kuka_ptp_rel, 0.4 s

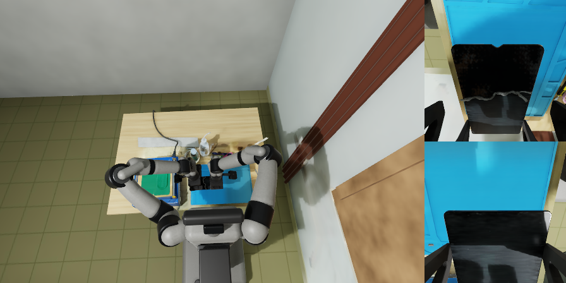R joints -89 15 -113 -102 -114 -43 8, 280 -26 157, -1 1 -100, -100 -4 1, 76. L joints 46 149 73 -147 -87 -38 12, 277 66 189, 0 -26 -97, 100 5 -1, 89. Camera -115 8 1382, 47 -1 -88, -3 -100 0

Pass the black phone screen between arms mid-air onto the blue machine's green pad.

R: PTP_REL {A1 -0.18, A2 -0.34, A3 -0.12, A4 0.25, A5 -0.05, A6 0.21, A7 0.42}
R: GRIP(62.2)
L: PTP_REL {A1 -1.39, A2 0.92, A3 -1.26, A4 -0.34, A5 0.77, A6 1.45, A7 -0.49}
